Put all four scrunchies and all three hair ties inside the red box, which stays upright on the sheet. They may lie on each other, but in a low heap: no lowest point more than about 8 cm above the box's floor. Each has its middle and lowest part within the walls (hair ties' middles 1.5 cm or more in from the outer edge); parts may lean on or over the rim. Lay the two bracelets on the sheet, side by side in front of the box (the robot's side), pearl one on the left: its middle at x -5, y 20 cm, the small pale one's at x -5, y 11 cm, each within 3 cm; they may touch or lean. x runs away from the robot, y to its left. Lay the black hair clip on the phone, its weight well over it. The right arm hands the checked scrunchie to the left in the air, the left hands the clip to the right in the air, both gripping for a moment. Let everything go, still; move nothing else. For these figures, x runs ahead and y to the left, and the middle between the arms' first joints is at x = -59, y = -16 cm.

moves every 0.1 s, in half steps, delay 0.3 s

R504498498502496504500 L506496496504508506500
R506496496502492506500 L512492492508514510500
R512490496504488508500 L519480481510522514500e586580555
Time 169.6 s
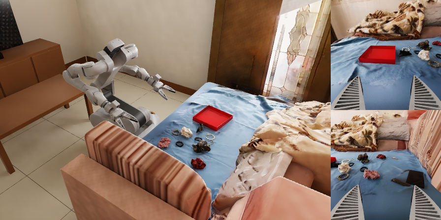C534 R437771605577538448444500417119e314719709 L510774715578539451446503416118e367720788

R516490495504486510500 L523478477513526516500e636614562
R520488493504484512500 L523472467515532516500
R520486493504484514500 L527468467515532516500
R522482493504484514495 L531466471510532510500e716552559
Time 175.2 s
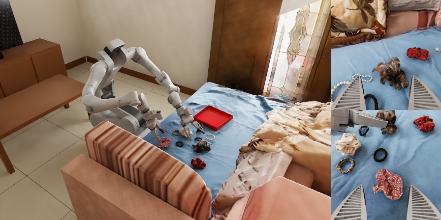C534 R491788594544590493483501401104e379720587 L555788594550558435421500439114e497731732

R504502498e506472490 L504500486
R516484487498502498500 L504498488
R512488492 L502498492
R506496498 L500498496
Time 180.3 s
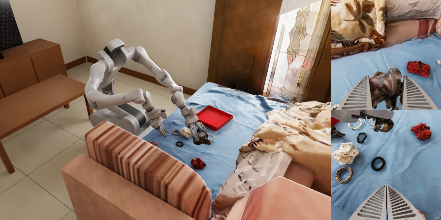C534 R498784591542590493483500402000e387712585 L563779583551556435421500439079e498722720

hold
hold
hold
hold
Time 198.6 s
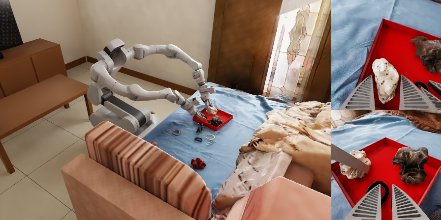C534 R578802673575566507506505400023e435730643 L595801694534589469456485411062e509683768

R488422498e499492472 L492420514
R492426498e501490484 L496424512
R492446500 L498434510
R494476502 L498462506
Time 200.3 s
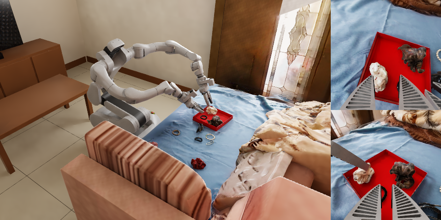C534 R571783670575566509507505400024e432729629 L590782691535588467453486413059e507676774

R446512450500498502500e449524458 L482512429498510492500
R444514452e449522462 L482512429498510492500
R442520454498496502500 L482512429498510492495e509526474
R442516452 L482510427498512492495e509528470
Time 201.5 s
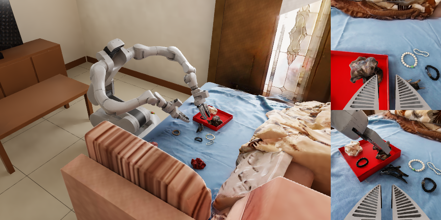C534 R540788644573567513515503401024e402736603 L580786650540580456434492425038e512685757

R448510448498498498500 L474524433500512494500
R450510450 L476516431498512494500
R452510452498498500500e440496486 L478516435498510494495
R457508457e446496492 L482518445498508494495
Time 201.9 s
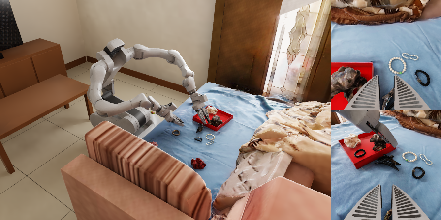C534 R529790635573567514517502402024e390734597 L577788636542577452429495430034e512688749

R457520465498498502500 L485518454498508494494
R465516471 L489516462500506496500
R483502479 L491512476
R487500484500498498500 L493512484500504498500e498516490
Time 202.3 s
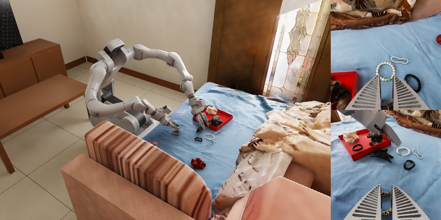C534 R520791627572567515519501402024e379732594 L573790624542575449425497434029e512691742

R490500486 L496516490e498520496
R489502484 L492524492500504498500
R490500488 L492520492
R492500490 L496512492
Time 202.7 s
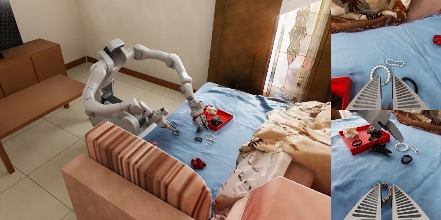C534 R515793623572568516521501402024e374730593 L573791620542574447423499436026e511693738

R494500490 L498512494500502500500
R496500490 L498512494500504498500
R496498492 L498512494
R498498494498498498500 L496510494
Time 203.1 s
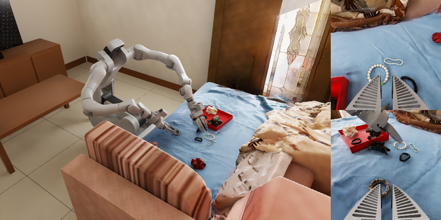C534 R513794621572568516521501402024e371729592 L572793618542573447422499437026e511695738

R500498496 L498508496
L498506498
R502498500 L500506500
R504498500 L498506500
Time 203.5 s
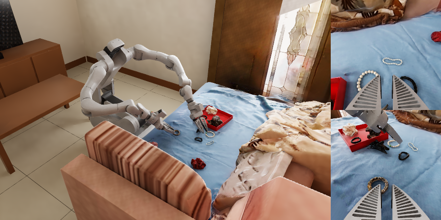C534 R511794620572568516521500402024e369729592 L571794617542573446421500438026e511696737

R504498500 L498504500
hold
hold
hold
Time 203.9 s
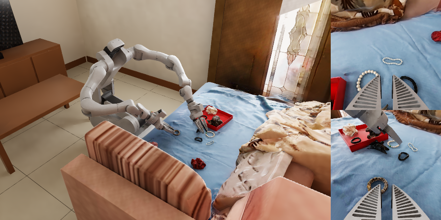C534 R512793619572567516521500402024e369728592 L571795617542573446421500438026e511696737

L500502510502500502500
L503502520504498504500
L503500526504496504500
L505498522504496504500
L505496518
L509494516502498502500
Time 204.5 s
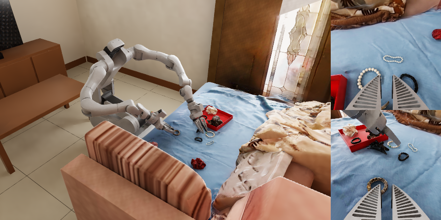C534 R512793619572567516521500402024e369728592 L571796619541574447421500438026e511695737

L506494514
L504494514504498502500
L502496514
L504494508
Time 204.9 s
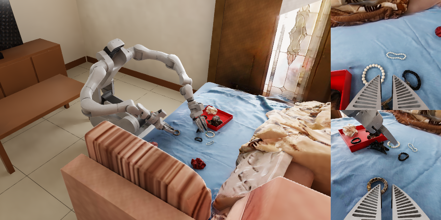C534 R512793619572567516521500402024e369728592 L572796623540576449422500437026e511694738

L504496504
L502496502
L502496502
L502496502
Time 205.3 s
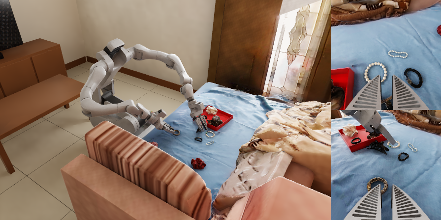C534 R512793619572567516521500402024e369728592 L572796625540577451422500437026e511694739

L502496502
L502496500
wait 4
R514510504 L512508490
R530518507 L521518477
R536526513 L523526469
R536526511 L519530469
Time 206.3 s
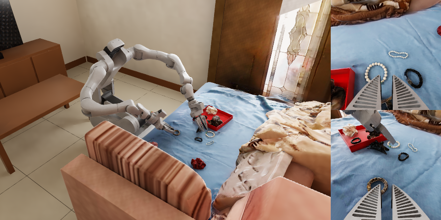C534 R512794619572567516521500402024e370729592 L573796624540577451423500437026e511694738

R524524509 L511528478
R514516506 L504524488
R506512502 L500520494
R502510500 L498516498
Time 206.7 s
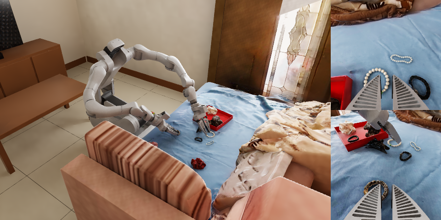C534 R518799621572568516521500402024e375733594 L577800620540577451423500436026e510695730

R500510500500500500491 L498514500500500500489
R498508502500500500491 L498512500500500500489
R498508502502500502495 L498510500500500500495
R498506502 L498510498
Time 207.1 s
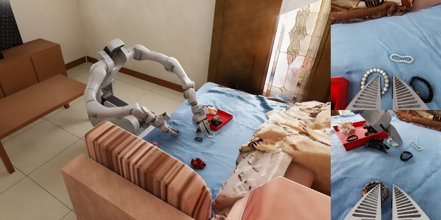C534 R520801621572567516521500402022e377734595 L578803619540577451423500436023e509696727

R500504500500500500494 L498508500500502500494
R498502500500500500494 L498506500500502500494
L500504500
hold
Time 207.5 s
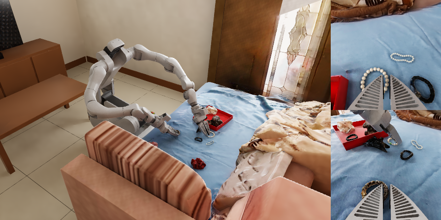C534 R520802621572567516521500402012e377734595 L578804619540577451423499436013e508697727

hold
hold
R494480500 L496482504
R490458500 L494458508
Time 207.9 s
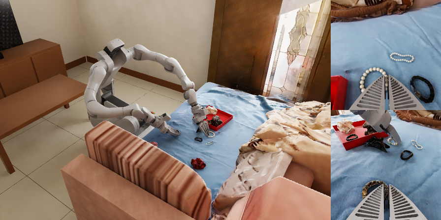C534 R520803621572567516521500402009e376734595 L578804619540577451423499436006e509697727

R490430494 L494430510
R488416490 L494414512
R488422490e498480488 L496420510e509478540
R490436490e500486492 L498432510e507486532
R488476500 L496472512
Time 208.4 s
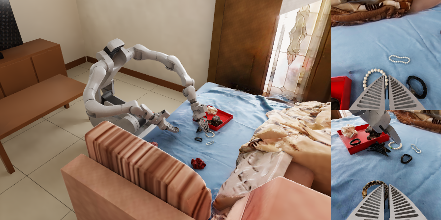C534 R518794622572567517521501402009e375731593 L576796620540577451423499437006e510693731

R494496498 L496492506
R500498498 L500494500
R500496498 L500494500
R500496498 L500494500
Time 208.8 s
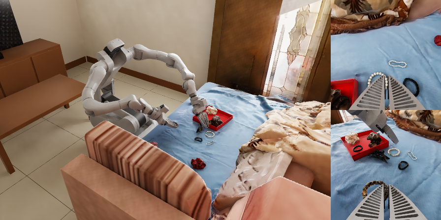C534 R516784621572567516522501402009e375728591 L575786622540577451423500437006e511690737

R500496498 L500494500
hold
hold
hold
hold
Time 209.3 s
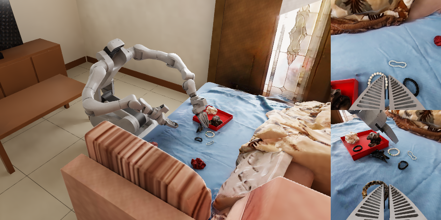C534 R516784621572567516521501402009e375728591 L575785622540577451423500437006e511690737

hold
L496516504500500500520
L492530508500500500520
L490536510500500500513
L494524510
L496520508
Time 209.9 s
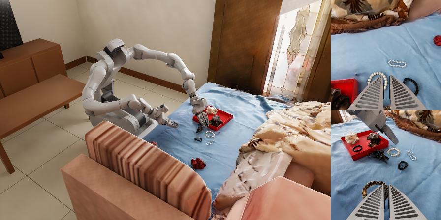C534 R516783621572567516521500402009e375728591 L574786622540577450423499437018e511691738

L498520508
L496522508
L498520506
L498518506
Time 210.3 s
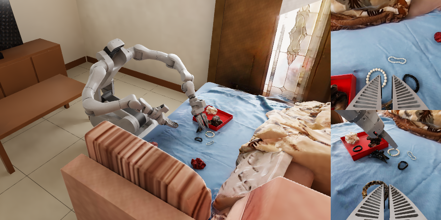C534 R516783621572567516521500402009e375728591 L573790623540577450423499437025e511693739

L498516506
L496516506
L498516504
L500512504
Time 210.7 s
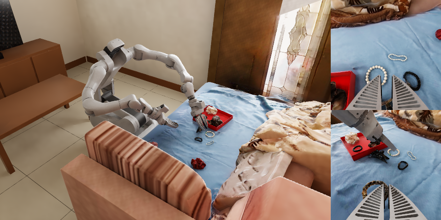C534 R516783621572567516521500402009e375728591 L572793624540577450423499437025e511694740

L500508502
L500506502
L500506502
L502504502
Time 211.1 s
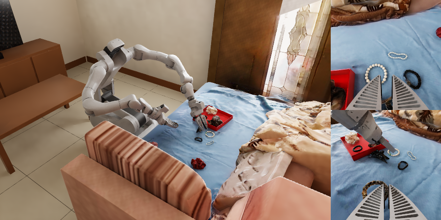C534 R516783621572567516521500402009e375728591 L572794624540577450423499437025e511695740

L502504502
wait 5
L510512488
L519522477
L519528469
L517530469
L509526478
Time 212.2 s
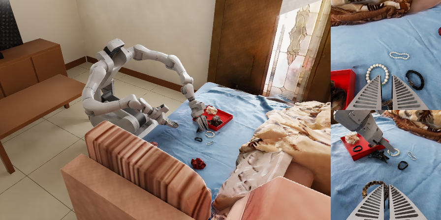C534 R516783621572567516521500402009e375728591 L574796624540577451423500436025e511696738

L502520486
L498514492
L498512496
L498510496500500500490
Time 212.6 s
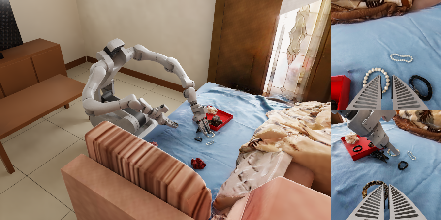C534 R516783621572567516521500402009e375728591 L577802620540577451423499436025e509698730

L498508498500500500490
L496506498500500500494
L498504498
L498502498500500500494
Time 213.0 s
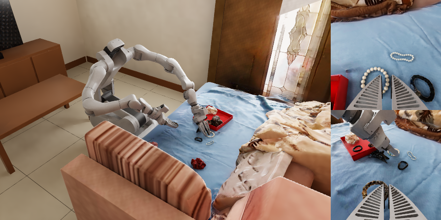C534 R516783621572567516521500402009e375728591 L577804619540577451423500436018e509699728

L498502498500500500494
hold
hold
hold
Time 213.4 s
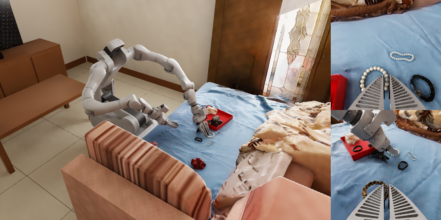C534 R516783621572567516521500402009e375728591 L577805619540577451423499436010e508699728

hold
L496478504
L494456506
L496426508
L496412512
L498418512
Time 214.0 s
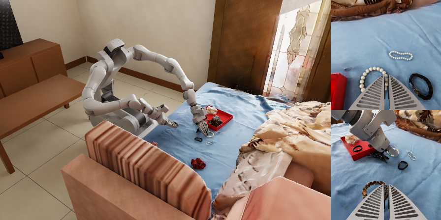C534 R516783621572567516521500402009e375728591 L576803619540577451423500436008e509698729

L498430510e507486530
L500460504e503498518
L498494506
L500502504
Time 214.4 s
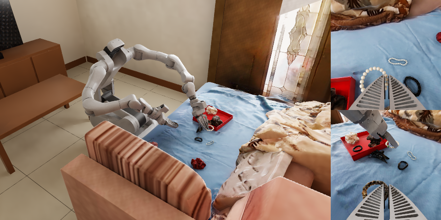C534 R516783621572567516521500402009e375728591 L575788621540577451423499436008e511693736

hold
hold
hold
hold
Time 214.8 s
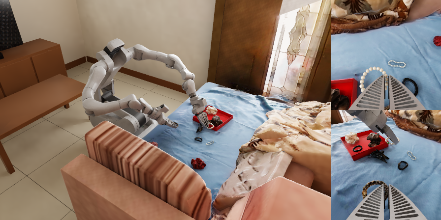C534 R516783621572567516521500402009e375728591 L575786621540577451423499436008e511693738

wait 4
L495502526502500502500
L490506550502498502500
R516502513 L486512568502496504500
R533502527500498498500 L482516575504494504500
R537504535 L486514570504494504500
R545504537 L484512567502496504500
R553504544500498498500 L486510568502496504500
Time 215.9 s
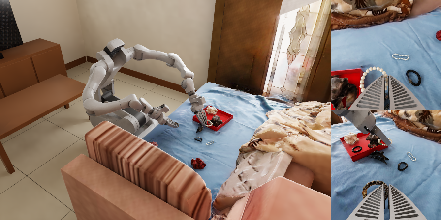C534 R518783622573567516521500402009e377729592 L573786631540579453424500435008e512693746

R560504552500496496500 L486510570502496504500
R541502535 L491506546e493510540
R541502535 L489504546502496504500e491510538
R549504538498498498500e549522534 L482514561504496506500
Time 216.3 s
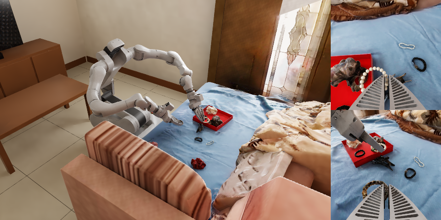C534 R527784630573566517523500403009e386733595 L570788645540580456426500433008e511693758

R558504550500496496500e555524540 L480512571504496504500
R537506539 L490506548
R537508541 L489504546502496504500
R551506544500496498500 L486502556502496504500
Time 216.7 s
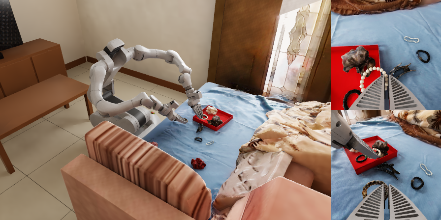C534 R537784637574565517524499403009e396736600 L568789655539582458427500431008e509694766

R560502552 L484502569502496504500
R543496535 L490504548
R545496537500498496500 L489504546502496504500
R553500540500498494500e539508541 L484502555
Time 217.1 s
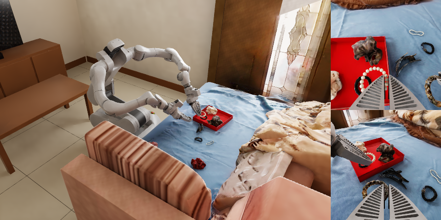C534 R545786645574564519526499403009e404738606 L565789666539583460429500430008e507692774

R560500554502496494500 L484502569502496504500
R539500541 L490504548
R541502539 L487508542502496504500
R553500542500498496500 L484512551
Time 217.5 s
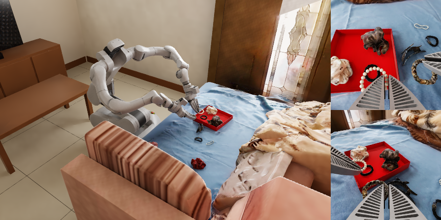C534 R554786652575563520527499404009e412738612 L563789677538584462430500428008e503690782

R562498556500496496500 L484514563502496504500e471496539
R541496539 L491510544e479502527
R543496537500498496500 L479536541504496506500
R551504542 L479542539502498506500
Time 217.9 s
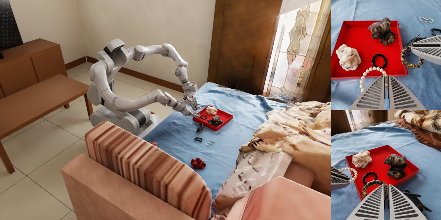C534 R563787659576562521528499404009e420737620 L561790686538585464432500427008e499688788

R560502554500496496500 L485540540502496504500
R552516548500496496500 L489544534
R545530539e526498565 L493546520
R525542523 L492530508
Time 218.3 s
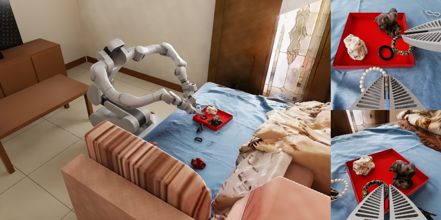C534 R572788667576561522529499404009e427735628 L559795695537587467433500426008e496688793

R507546518 L494514502
R498536506 L498508500
R498522506 L498512498
R500512504500498498519 L498512498500500502512
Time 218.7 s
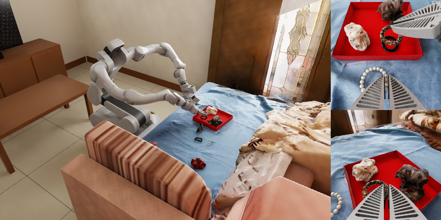C534 R580794672577560523530498405009e432734638 L558801698537587468434500425008e495689794

R498508504500498498519 L496508498500500502512
R498504502500498498512 L496504498500500502508
R498502502 L494500498
R492480500 L490472502
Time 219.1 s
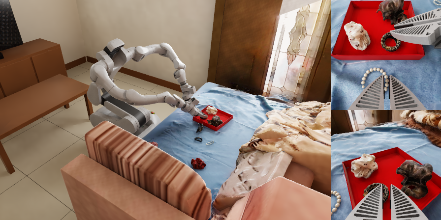C534 R579797673577559523530498405021e431735640 L559802699537587468434500425014e495689794

R484460501 L488444506e481482519
R482438495 L494426506e479478521
R484426493 L480448515
R492440494 L488470506
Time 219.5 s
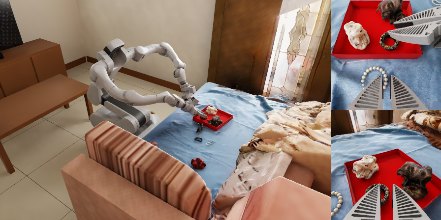C534 R579794673578558524531498405027e431735638 L558797698537587468434500425018e495688794

R496466496e502496498 L494496504
R498482498e502500504 L494506502
R496492504 L496502500
R496492504 L496502498
